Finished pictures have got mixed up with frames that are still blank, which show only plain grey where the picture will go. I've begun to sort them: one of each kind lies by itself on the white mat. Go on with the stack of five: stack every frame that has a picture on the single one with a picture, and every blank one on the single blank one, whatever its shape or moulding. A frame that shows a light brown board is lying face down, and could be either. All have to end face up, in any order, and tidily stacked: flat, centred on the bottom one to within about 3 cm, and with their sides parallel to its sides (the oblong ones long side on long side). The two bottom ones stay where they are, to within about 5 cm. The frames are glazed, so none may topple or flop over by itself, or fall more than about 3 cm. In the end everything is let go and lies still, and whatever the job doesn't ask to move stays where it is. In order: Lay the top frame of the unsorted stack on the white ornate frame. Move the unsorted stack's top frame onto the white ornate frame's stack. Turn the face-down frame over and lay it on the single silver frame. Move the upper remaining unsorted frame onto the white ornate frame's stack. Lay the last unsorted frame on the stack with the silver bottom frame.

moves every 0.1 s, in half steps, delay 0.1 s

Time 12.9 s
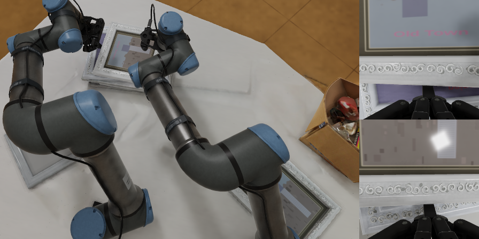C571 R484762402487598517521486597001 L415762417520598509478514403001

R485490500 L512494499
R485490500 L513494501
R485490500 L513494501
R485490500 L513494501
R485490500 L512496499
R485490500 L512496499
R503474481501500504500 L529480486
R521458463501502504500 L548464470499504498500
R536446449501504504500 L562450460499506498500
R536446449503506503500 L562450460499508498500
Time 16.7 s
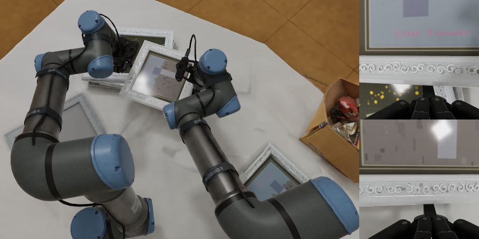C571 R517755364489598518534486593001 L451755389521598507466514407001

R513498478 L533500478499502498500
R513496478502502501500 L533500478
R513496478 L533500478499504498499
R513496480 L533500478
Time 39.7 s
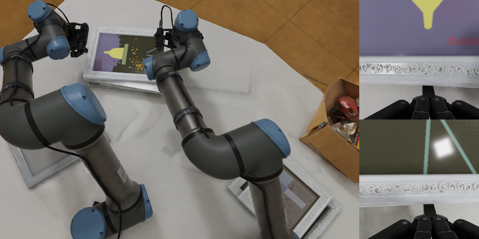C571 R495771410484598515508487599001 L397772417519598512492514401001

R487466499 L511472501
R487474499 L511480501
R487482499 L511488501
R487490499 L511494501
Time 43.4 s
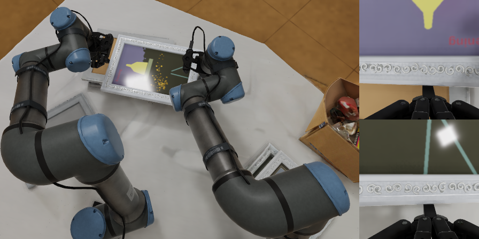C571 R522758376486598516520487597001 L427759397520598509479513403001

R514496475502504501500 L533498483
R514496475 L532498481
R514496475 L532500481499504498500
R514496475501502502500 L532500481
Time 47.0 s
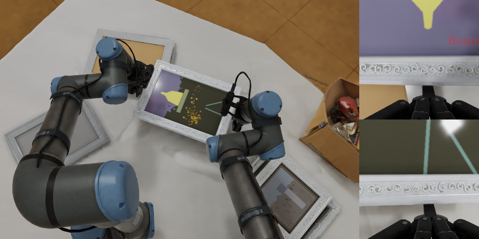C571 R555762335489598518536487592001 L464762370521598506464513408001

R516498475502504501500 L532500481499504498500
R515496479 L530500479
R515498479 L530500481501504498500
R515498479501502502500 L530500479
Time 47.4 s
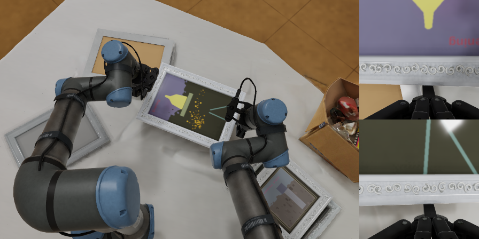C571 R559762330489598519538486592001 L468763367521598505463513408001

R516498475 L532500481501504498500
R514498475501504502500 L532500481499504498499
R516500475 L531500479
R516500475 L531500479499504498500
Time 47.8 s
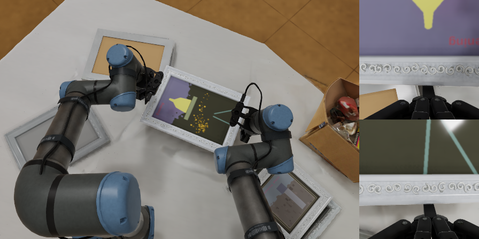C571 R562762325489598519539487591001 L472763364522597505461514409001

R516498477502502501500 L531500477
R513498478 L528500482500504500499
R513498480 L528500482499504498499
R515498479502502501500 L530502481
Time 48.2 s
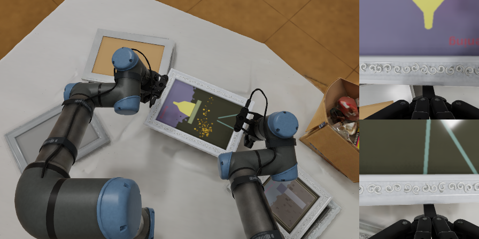C571 R565763321490598519541486590001 L477763361521598505459513410001

R516498477 L531502479499504498499
R516498475501504502500 L531500479
R516498475 L531500477500504500499
R516500475501504502500 L531500479501504498500
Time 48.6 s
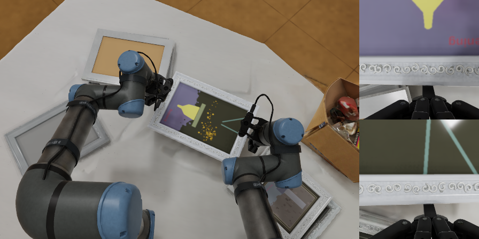C571 R569763316490598520542486590001 L481764358522598504458513410001

R516500475 L531500479
R514500477 L530500479499504498499
R514498477502502501500 L530500479
R514500477 L530500479499504498499
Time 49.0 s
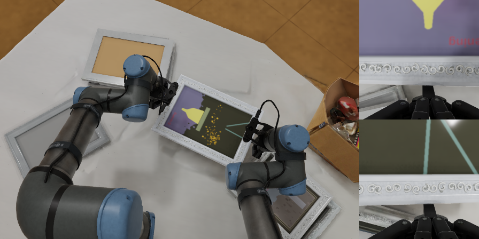C571 R573764312490598520544486589001 L485764355522598504456514411001

R514498477501504502500 L530500479
R516500477 L531500477501504498499
R516498475 L531500479500504500499
R516500475502502501500 L531500479
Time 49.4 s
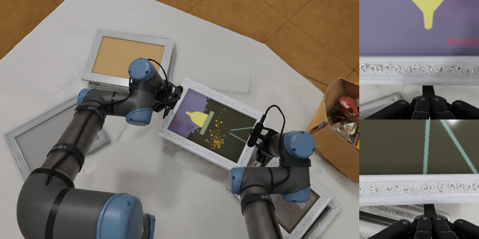C571 R577764307491598520546487588001 L490765352522597504454514412001

R514500475 L531502479499504498500
R514500475502504501500 L530502479
R514498477 L530500479499504498500
R514498477 L530500479499504498500
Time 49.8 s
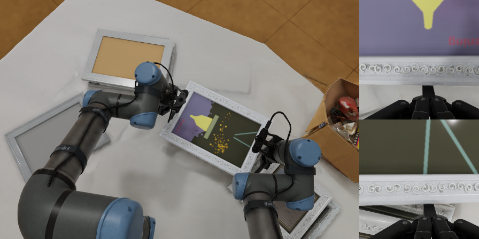C571 R580764302491597521547486587001 L494765349522597503453514413001

R516500475501502502500 L531500477
R516500475 L531500477499504498499
R516502475501504502500 L531500479
R516500475 L531500479499504498500
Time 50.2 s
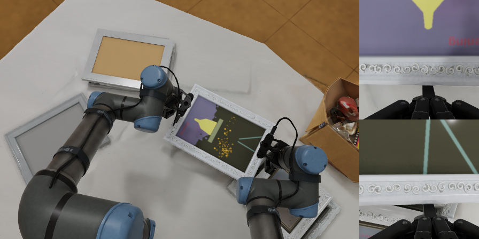C571 R583765298492597521549486586001 L499765346522598503451514414001

R516500475 L531502477499504498499
R514500477501502502500 L529502477
R514502477 L530502479500504500500
R514500475501504502500 L530500479
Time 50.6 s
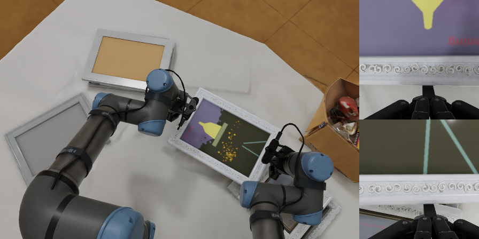C571 R587765293492598521550486585001 L503766343522597502450514415001

R516500475 L531502477499506498500
R514500475 L530502479
R516502475501502502500 L531502477
R515500473 L531502477499504498500
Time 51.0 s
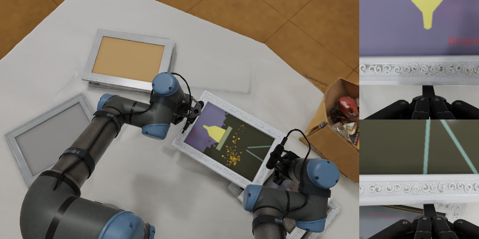C571 R591766288492598521552486584001 L508766339522597502448514416001

R516500475501504502500 L531502477
R514500475 L529502477
R514502477502504501500 L529504477500504500499
R514502475 L529504477
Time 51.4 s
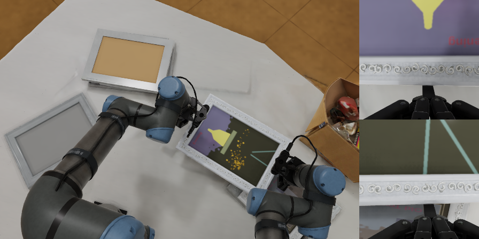C571 R594766283492598521554487583001 L513766336522597502446514417001

R516500477 L531504477
R516498477500502500500 L531502479499504498500
R516500475 L531502477
R514502475501504502500 L530502479
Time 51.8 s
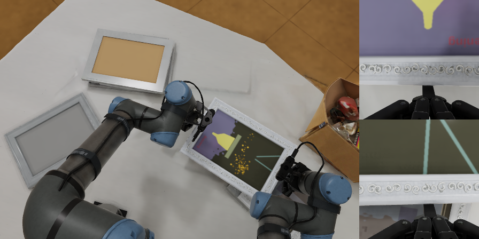C571 R598766279493598521555486582001 L517767333522598502445514418001

R516502475 L531500479499504498500
R514502477 L531502479
R516500477502502499500 L531500479
R514502475 L531502477499504498499
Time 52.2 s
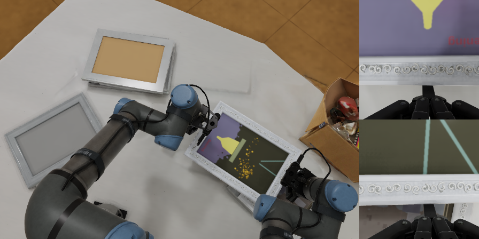C571 R602767274493597521556486581001 L522768330522598501443514419001

R516500475501504502500 L531500477
R516500477 L531502477
R516500475501504502500 L531500479499504498500
R514500477 L530500479
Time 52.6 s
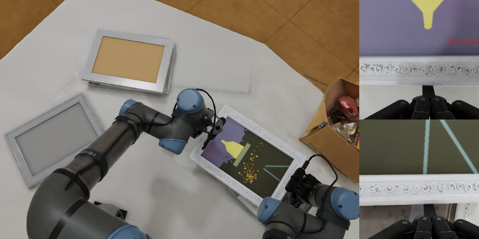C571 R605767269494598521558486580001 L526768326522597501442514420001

R514502477 L531500479
R516502477502502501500 L531502479499504498499
R516502475 L531502479
R514502475501504502500 L531500479499506498500
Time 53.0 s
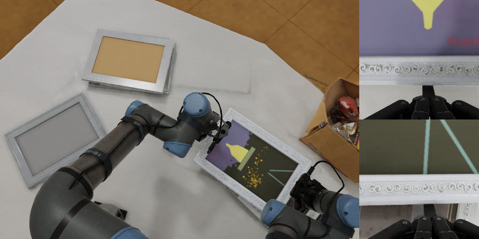C571 R608768265494597522559486579001 L530768324522597500440514421001

R516500477 L531500479
R516502475 L531500479
R518500476502502501500 L531500477499504498499
R515500479 L530500479
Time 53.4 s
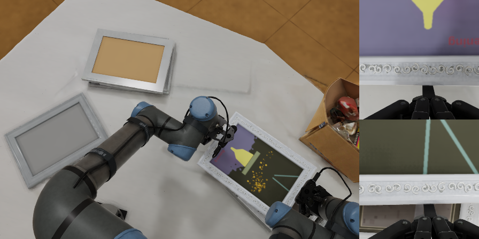C571 R612768260494598521561486578001 L535769320522597500439514422001

R515502479502504501500 L530500479
R514502477 L531502479500504500500
R516502475500504500500 L531500477
R516502475 L531500477
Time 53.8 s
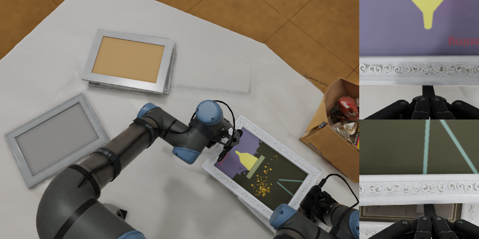C571 R616769255495597522563486577001 L540769317522598500437514424001

R516502477501504502500 L530500475499504498500
R516502477 L533500476
R516500477 L531500479499506498500
R515500479502502501500 L530500479
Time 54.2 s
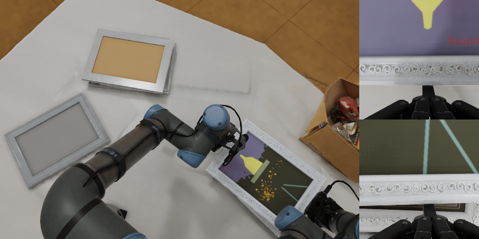C571 R619769250495598522564486576001 L545770313522598499436514425001

R515500479 L530502479
R515502479500504500500 L531502477499504498499
R517500479 L531500477
R516500477500504500500 L533500476
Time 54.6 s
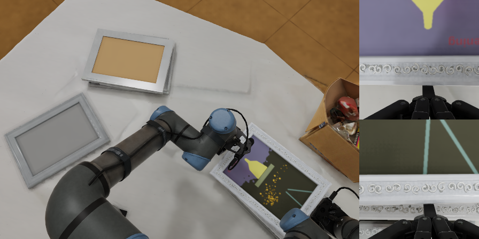C571 R623770246496598521566486574001 L549770310522598499434514426001

R518500476 L533500476498504499500
R516502477 L533500476
R517502479502502501500 L531500477
R517502479 L531500477499504498500
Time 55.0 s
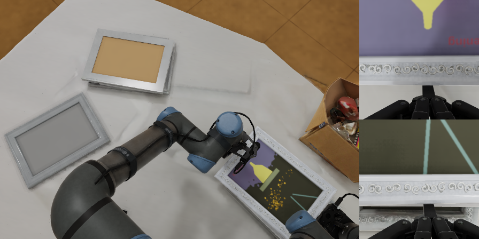C571 R626770241496598521566486573001 L554771307522598498433513427001

R517500479502504501500 L531500477
R517500479 L531500477499506498500
R516500477502504501500 L531500477
R517502479 L533500476
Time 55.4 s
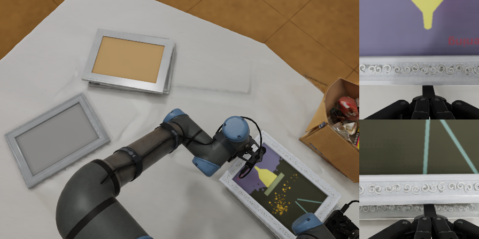C571 R629771237497597522568486572001 L558771304522598497432514428001

R516502477501504502500 L532500474499504498499
R517502479 L533500476
R515500479 L531500477
R515506479502502499500 L531504477499504498499
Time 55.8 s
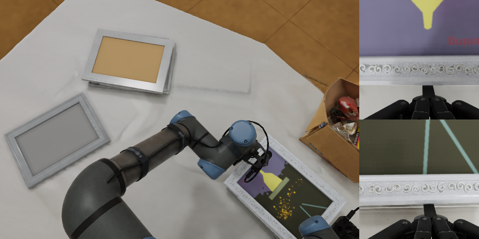C571 R633771232497598522569486571001 L563771301522597497431514429001

R513510480 L529510477
R513514480502504501500 L528512480
R507514488 L520512484500502500500
R505512495 L514510490
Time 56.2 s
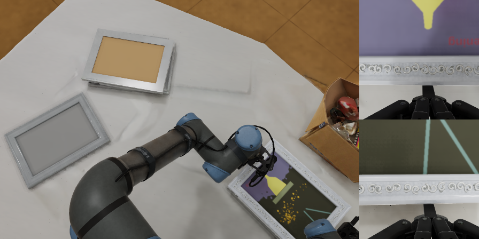C571 R636773228497597522571486569001 L568774298522597497430514430001

R500512500 L509510493
R498516499 L507510494
R496514501 L505512495
R496514501 L502512493
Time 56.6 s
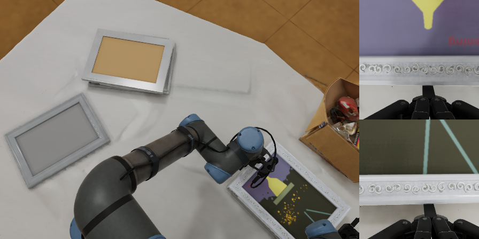C571 R637775227497597522571486569001 L569776297522598497429514431001

R498510501 L501510496
R499510498500500500500 L499510498
R503492495 L497494503
R507476490 L490478509
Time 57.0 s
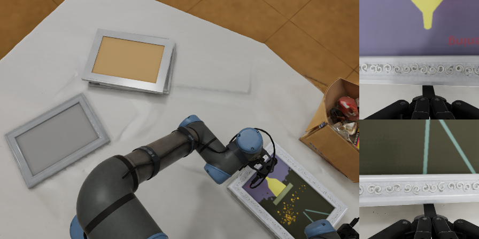C571 R637777227497597523571486569001 L569777297522598497429514431001

R504452493 L485450513
R498440499498500501500 L484434517
R466426526496500501500 L462422535499500502499
R441424548493500504500 L438422553495500505499
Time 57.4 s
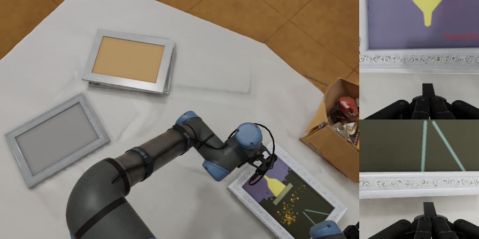C571 R637769227497598522571487569001 L566769299522598496429513431001

R420422564493500506500 L419420566494500508500
R420422564494500508500 L419420566493500506499
R418422564493500506500 L419420568493500506499
R419422566493500506500 L419420568493500506499
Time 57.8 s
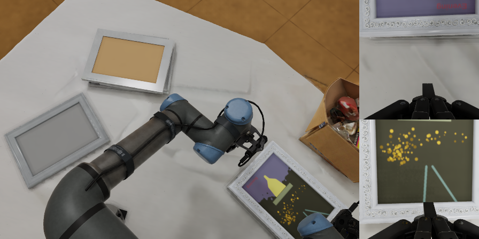C571 R621753239492598517571493570001 L550754312517598492428506430001

R449452541495500504500 L448448544
R480478516 L476476519
hold
hold
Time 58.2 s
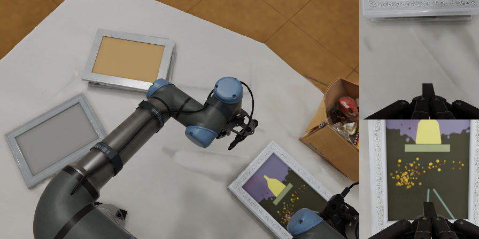C571 R615747244490598515571496570001 L544748317515598490428503430001

hold
R471472523499502502500 L471472523499500502500
R441444548495502505500 L441444548495500505500
R437442551495500505500 L437440551495500505499
R460462534 L460460534
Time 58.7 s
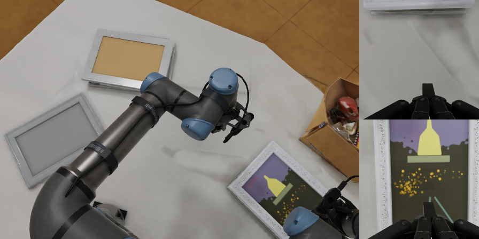C571 R607740250488598513572499570001 L536740323512598488428500430001

R485486513 L485484513
R493492506 L494492508
hold
hold
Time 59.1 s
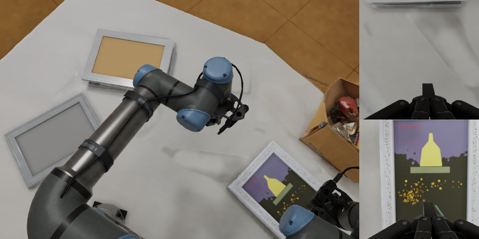C571 R605738252488598513572500570001 L534738325512598488428500430001

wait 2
L494500514500498500500
L474502557498492501499
L444506619499484502500
L407512680497478503500
L362520721495472504499
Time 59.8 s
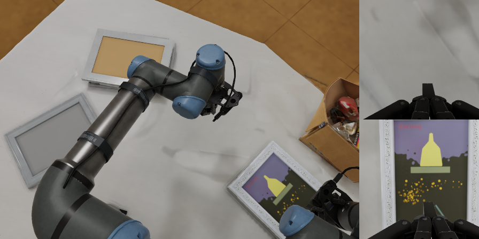C571 R605738252488598513572500570001 L528738339512599488433499426001

L313528745493466504500
L364522660497476503499
L334528658496474501499
L283536668494472500499
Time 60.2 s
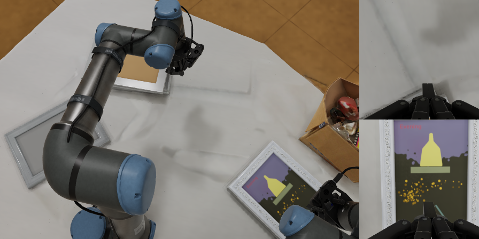C571 R605738252488598513572500570001 L500742375512598487447496415001

L305532650494474500499
L289538623494476502500
L253546612496472501500
L277538600496474501500
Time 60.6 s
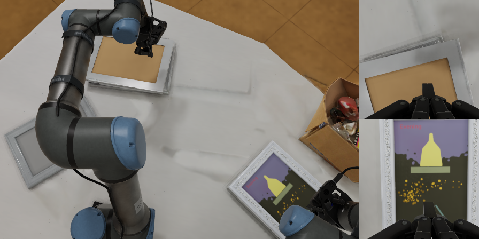C571 R605738252488598513572500570001 L455749405515598487464493407001

L288542567496476499499
L280546551495478497500
L302540543495480497499
L339534520498484499500
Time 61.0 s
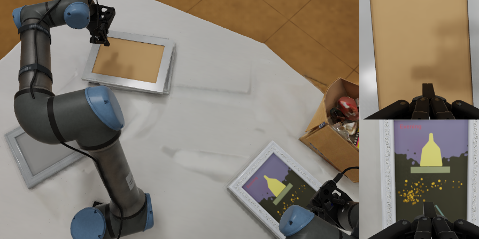C571 R605738252488598513572500570001 L420755415517598487477491403001

L366530510498486499499
L363530509498488499500
L442516502
L487508499
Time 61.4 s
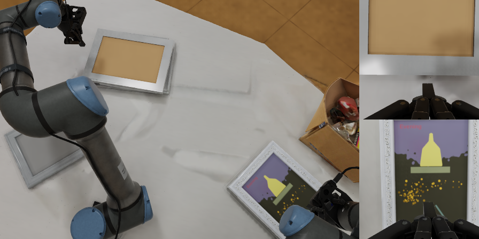C571 R605738252488598513572500570001 L396760417519597487484490402001

L500506500
L502504499
L502504499
hold
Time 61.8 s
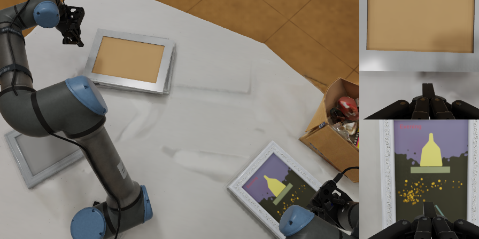C571 R605738252488598513572500570001 L395760417519597487484489402001

hold
R500496508
R502486531498496501500
R504472567499492502500
R505458607499488502500
R500450643499486502500
R491446677499482502500
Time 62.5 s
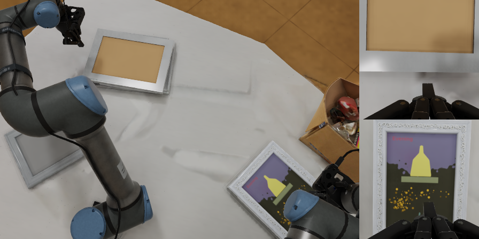C571 R606732265486598512568501573001 L396761417519597486484489402001

R477450708499478502500
R455460735499476504500
R430474756497476503500
R400490769497474503500
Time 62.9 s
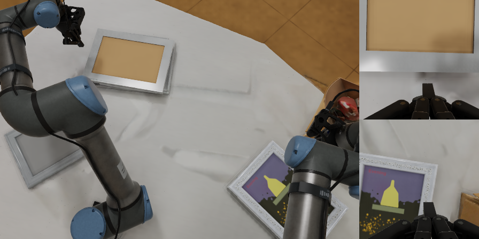C571 R601723304483598509558502582001 L396761417519597486484489402001

R367508774497474503500
R335532766497472505500
R383528668497482503500
R366542653496482501500
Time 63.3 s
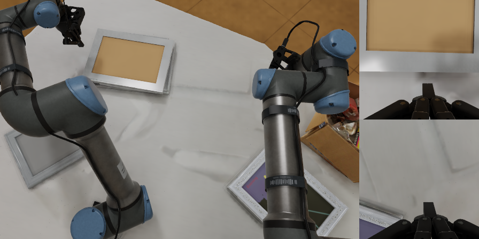C571 R577725352480598504543505590001 L396761417519597486484489402001

R334556658496480501500
R352550639499482502500
R347562615497484503500
R325574611496484501500
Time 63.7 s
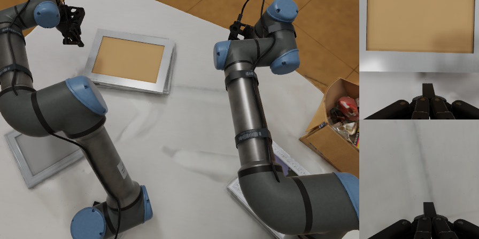C571 R552733377478598500533507594001 L396761417519597486484489402001

R260602635496478501500
R277604600496480501500
R300598570496482501500
R333584549496486501500
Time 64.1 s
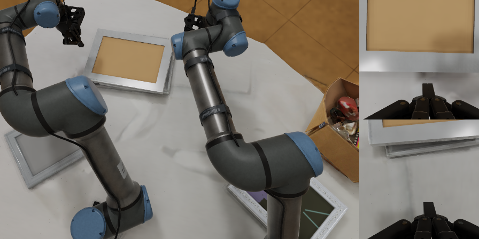C571 R515749397478597496522509597001 L396761417519597486484489402001

R375566527498488501500
R423542513498494501500
R464520506
R488508503
